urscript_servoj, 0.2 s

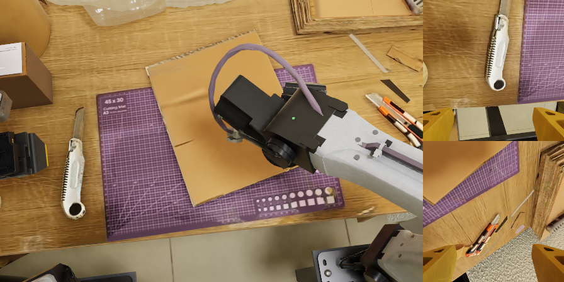R joints 44 80 58 -62 35 -32, 241 -156 174, 46 -36 -81, 83 -15 53, 60. L joints 20 76 62 -73 12 17, 218 306 178, 12 -16 -98, 4 -99 17, 63. Camera 3 5 868, 30 -1 -95, -11 -99 -3
servoj([0.7743, 1.4009, 1.0062, -1.0849, 0.6193, -0.5579]) # right
rq_move(91) # right
servoj([0.3502, 1.3239, 1.0745, -1.2700, 0.2008, 0.3034]) # left
rq_move(83) # left

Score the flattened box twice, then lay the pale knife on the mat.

halt
